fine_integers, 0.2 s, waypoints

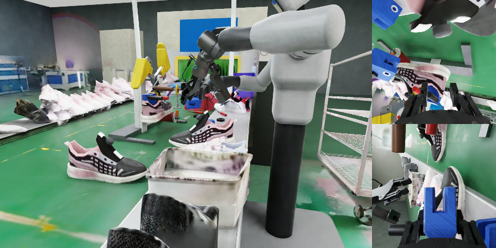R 422 41 152, 15 94 -30, 13 -32 -94, 44. L 406 229 181, 45 -47 -76, 41 86 -30, 33. Camera 146 1144 328, 27 -93 -25, -96 -28 1
42159,4109,15154,-18783,-171,-2333,4397,40557,22891,18145,4200,24782,-5581,3326

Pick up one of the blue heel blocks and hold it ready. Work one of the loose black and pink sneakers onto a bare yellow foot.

42564,6308,15154,-18796,-168,-2297,0,42073,21248,19145,6728,23409,-5664,3354
